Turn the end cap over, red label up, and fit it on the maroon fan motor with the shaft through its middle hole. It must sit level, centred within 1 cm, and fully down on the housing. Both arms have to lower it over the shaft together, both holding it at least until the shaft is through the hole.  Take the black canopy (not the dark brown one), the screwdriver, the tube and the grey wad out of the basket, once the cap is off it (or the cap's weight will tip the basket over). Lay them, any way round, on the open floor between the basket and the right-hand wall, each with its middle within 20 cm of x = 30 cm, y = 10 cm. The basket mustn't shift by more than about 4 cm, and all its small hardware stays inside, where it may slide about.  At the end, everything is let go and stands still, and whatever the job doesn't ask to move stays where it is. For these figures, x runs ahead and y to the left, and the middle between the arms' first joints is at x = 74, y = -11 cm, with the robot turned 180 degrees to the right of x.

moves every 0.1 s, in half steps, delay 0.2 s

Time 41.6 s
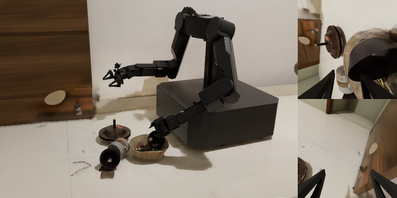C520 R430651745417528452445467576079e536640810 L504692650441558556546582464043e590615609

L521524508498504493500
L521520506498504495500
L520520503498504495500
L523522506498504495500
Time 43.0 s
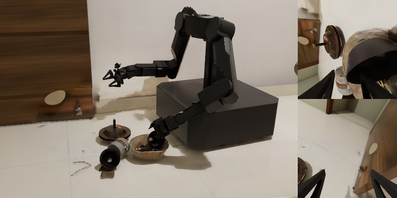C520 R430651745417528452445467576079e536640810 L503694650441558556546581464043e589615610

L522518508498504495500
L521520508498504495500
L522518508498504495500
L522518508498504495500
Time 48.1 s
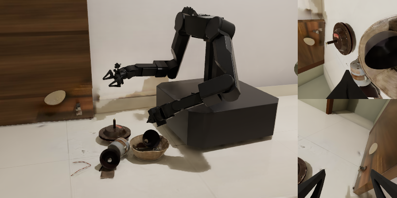C520 R430651745417528452445467576079e536640810 L497679655440560553540580455000e589610605

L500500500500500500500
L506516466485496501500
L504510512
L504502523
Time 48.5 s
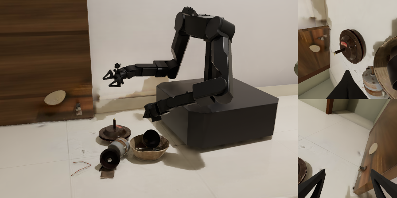C520 R430651745417528452445467576079e536640810 L493679665440559554534580450000e583614609

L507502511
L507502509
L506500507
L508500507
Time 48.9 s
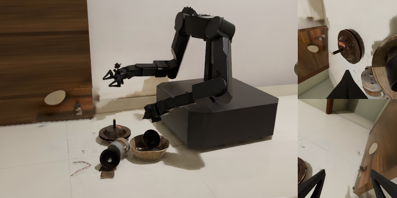C520 R430651745417528452445467576079e536640810 L493680666440560554534579450000e583615610

L516502497501500496540
L524502488501496492540
L539504465497490484532
L557508444494486481512
L563516429492484480500
L559520434494486483500
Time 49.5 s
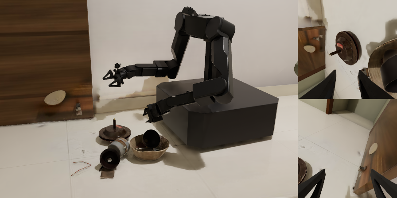C520 R430651745417528452445467576079e536640810 L496681664443563552541577452039e584614609

L532524465496490488500
L514528486498494493500
L501522496
L501524498
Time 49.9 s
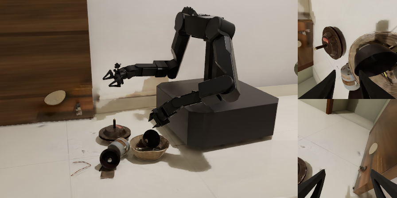C520 R430651745417528452445467576079e536640810 L503684655445571545552571452040e589610606

L503518503
L506512502
L507510498
L508510496
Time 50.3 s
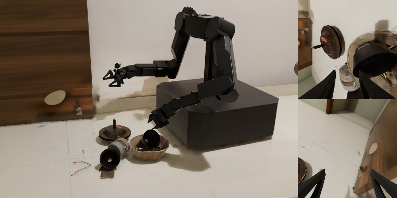C520 R430651745417528452445467576079e536640810 L502686655445571544553570453040e589611607

L508510496
L508510496
L508510496
L507508498
L505506498
L501502498
hold
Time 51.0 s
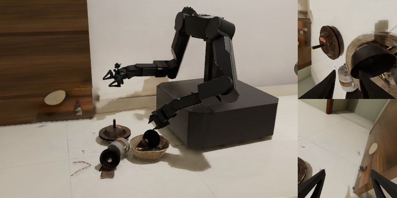C520 R430651745417528452445467576079e536640810 L503687655446571544554570453040e589612607

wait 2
L490514498502504494500
L479528499505508491500
L474520495
L474514497
L482516502
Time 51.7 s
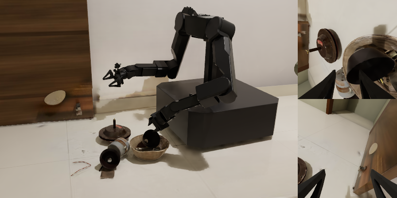C520 R430651745417528452445467576079e536640810 L502691655450572548556569454040e586613608

L481520510
L484508509
L485504505
L485504501
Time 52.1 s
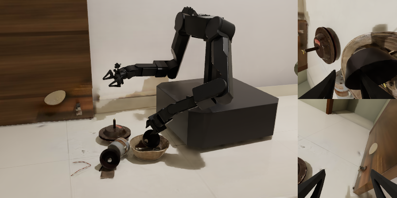C520 R430651745417528452445467576079e536640810 L500694656450572548556569454040e583616610

L483506504
L483506511
L485506507
L485506505
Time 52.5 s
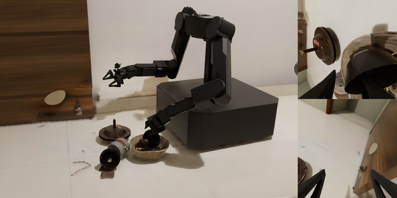C520 R430651745417528452445467576079e536640810 L498696657450572547556569454040e582617612

L489502500
L492496499
L492494499
L492494499
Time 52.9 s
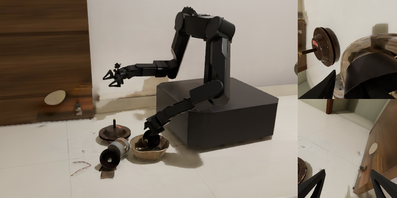C520 R430651745417528452445467576079e536640810 L497698658450572548556569454040e580618613

L492494499
L492494499
L492494499
L494496500
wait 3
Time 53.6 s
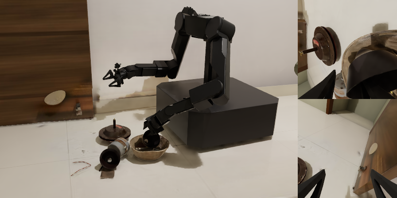C520 R430651745417528452445467576079e536640810 L496697658450572547556569454040e580618613

L499500502502500501460
L499500502502500501460
L500500500501500498474
L500500500501500498494
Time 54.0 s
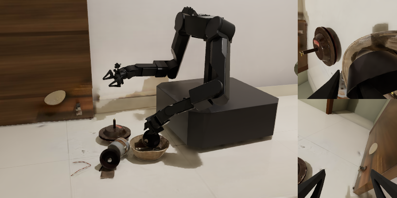C520 R430651745417528452445467576079e536640810 L496697658449572548555569454016e580618613

L497496501502500501495
L499498502502500501495
L500498500500500500495
hold
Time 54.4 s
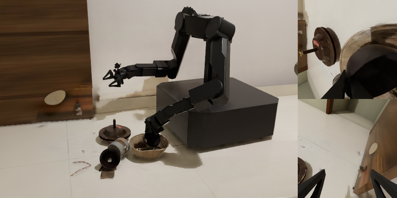C520 R430651745417528452445467576079e536640810 L496697658450572548555569454006e579618613

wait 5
L501488498
L501480496
L505454493
L507432488503502503495
L509416476
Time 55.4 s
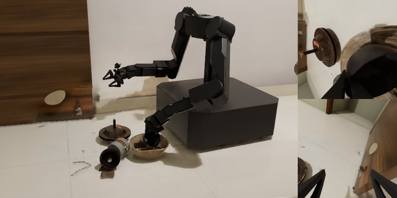C520 R430651745417528452445467576079e536640810 L497696659451573548556569453006e580617612

L507410469501500503495
L489424524495512513495
L472444571489522524495
L463470616488528526495
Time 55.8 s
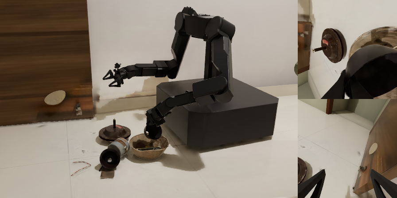C520 R430651745417528452445467576079e536640810 L498683657451572549555569453006e582612608

L462488648489532524495
L461492652491532524495
L459492638488530526495
L460496626486528525495
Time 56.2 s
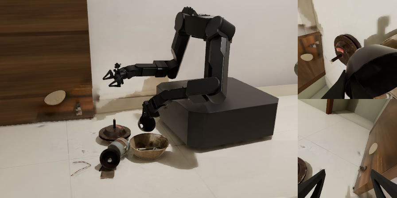C520 R430651745417528452445467576079e536640810 L491679675448570550533570437006e574615612

L459500628486528525495
L457512621485524522495
L460524613486522520495
L462538608487522519495
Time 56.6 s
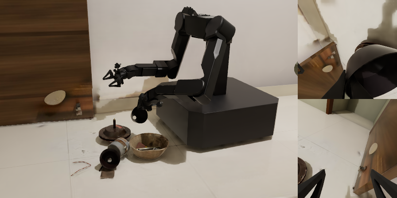C520 R430651745417528452445467576079e536640810 L482678701446565554506566426006e559620624

L465548600486518516495
L465562589487514512495
L468568586488514510495
L466578573486510510495
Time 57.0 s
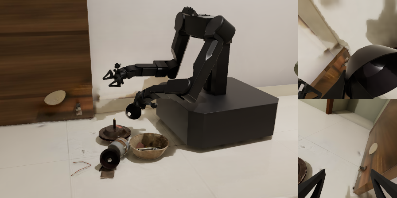C520 R430651745417528452445467576080e536640810 L475683724445561557484560421006e545624641

L469582565488508508495
L475578550490504505495
L482576538490502503495
L489566517492500499495
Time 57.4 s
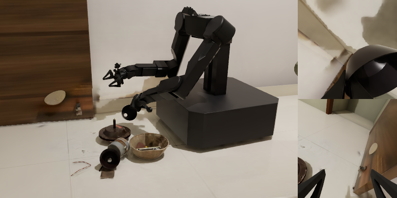C520 R430651745417528452445467576080e536640810 L468694741445559559471553420006e536626660

L499564504493498495495
L502552494
L503544493495498496495
L508530496
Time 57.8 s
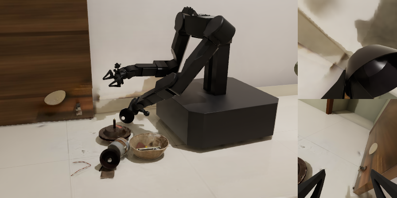C520 R430651745417528452445467576080e536640810 L465702747445559559469551420006e533626673

L511518500
L512512502
L512510502
L512510502
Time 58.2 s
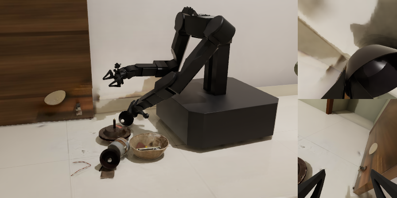C520 R430651745417528452445467576080e536640810 L464705745445560557470550419006e532625677

L514512503
L513510505
L511510504
L511510504
L511510504
L512510502
L512510502
L513510505
L512510502
L511510504
L511510504
L512510502
L512510502
L511510504
L512510502
L511510504
L512510502
L511510504
L511510504
L512510502
L511510504501500498531
L512510502501500498531
L512510502501500498525
L512510502501500498506
L512512502
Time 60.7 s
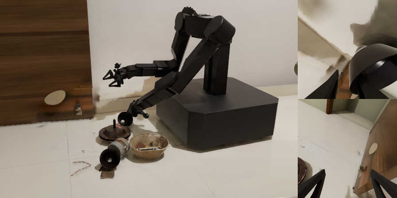C520 R430651745417528452445467576080e536640810 L464705745445560557470550419032e532625677

L512512502
L509512499
L517496489
L527486480
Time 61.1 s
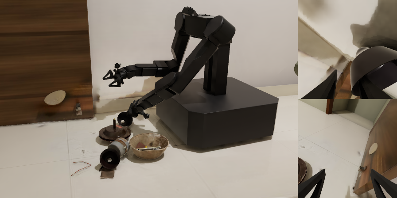C520 R430651745417528452445467576080e536640810 L465706746445560558470550419035e532626676

L546462468
L555460444
L560458424498498493500
L559458417495496485500
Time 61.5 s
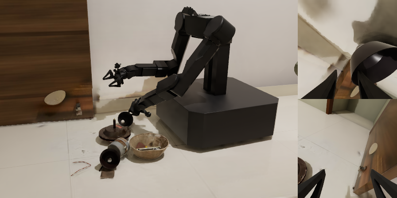C520 R430651745417528452445467576080e536640810 L468702742444561556471549418035e535626667

L549462403491492478500
L537468384487488472500
L524470366483484470500
L524474362483484472500
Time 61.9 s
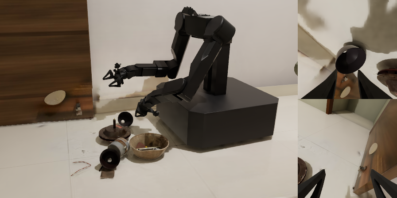C520 R430651745417528452445467576080e536640810 L481699724453574548482545413035e542625647

L528476367483486472500
L531480366481484470500
L527480365481484470500
L529484364481486470500
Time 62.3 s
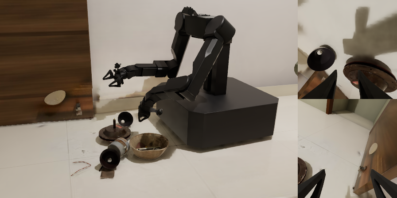C520 R430651745417528452445467576080e536640810 L487696698468589532501535406035e545617632

L530492362480486469500
L534500363480484469500
L531510364479484471500
L532518356477482470500
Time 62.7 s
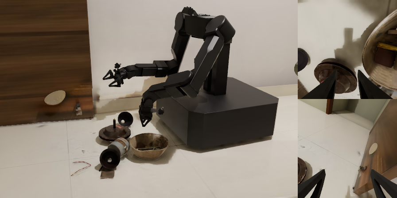C520 R430651745417528452445467576080e536640810 L493694674487597519516521403035e546608622

L529532364478482473500
L524538377481484476500
L519550422488488485500
L510558457491492495500
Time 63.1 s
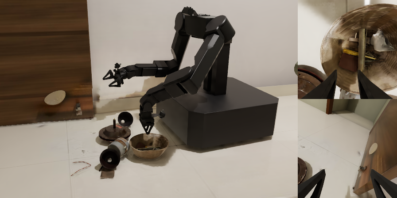C520 R430651745417528452445467576080e536640810 L498698653505600506526505403035e545603618

L509546486497494497500
L514540509
L508520507
L505510498
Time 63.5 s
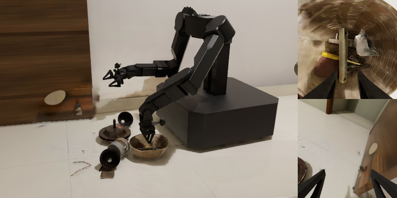C520 R430651745417528452445467576080e536640810 L500706645509600502530499405035e545604620

L507506498
L506506500
L507506498
L507506498
L507506498
L507506498
L507506498
L506506500
L504504501
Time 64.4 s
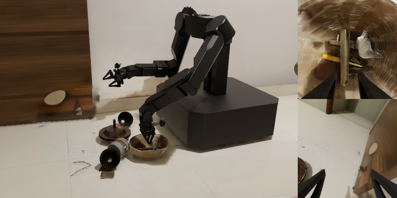C520 R430651745417528452445467576080e536640810 L500707645509600502530499405035e544605621

hold
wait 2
L511518511500502500500
L519530518500504500500
L523530519
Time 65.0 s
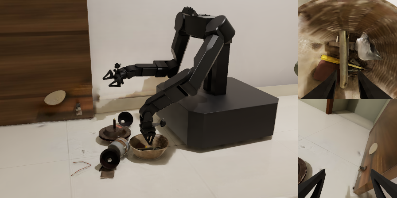C520 R430651745417528452445467576080e536640810 L501708645509600502531499405035e545606621

L515526512
L503524503
L502524501
L506518502
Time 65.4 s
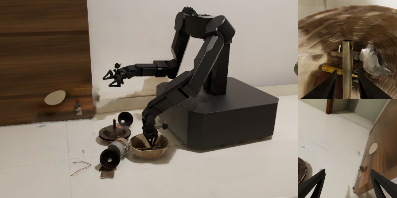C520 R430651745417528452445467576080e536640810 L504713648510599503529500404035e545609623

L502514501
L500514500
L500516500
L501516503
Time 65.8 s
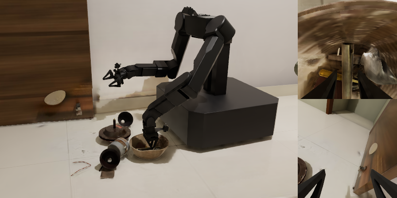C520 R430651745417528452445467576080e536640810 L505717648510599502530499404035e545611625

L500516500
L500512500
L500506500
hold
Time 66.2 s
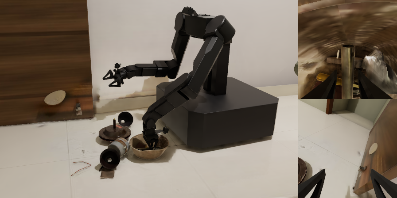C520 R430651745417528452445467576080e536640810 L505719648510599503530499404035e545613627

hold
hold
L500500500499502502472
L500500500499502502472
L502500501500502500484
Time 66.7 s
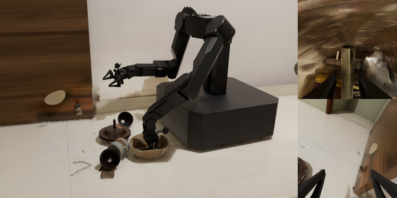C520 R430651745417528452445467576080e536640810 L505720648510599502530499405030e545613627

L502500501500502500489
L502500501500502500489
L502500501500502500489
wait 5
L500490500
L499482497
L494462498
L493448497
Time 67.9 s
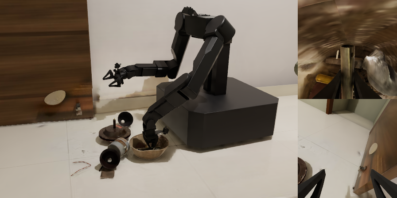C520 R430651745417528452445467576080e536640810 L505720648510600502529499404019e545613627

L490422488
L492408482
L493400495
L493398508504502501490
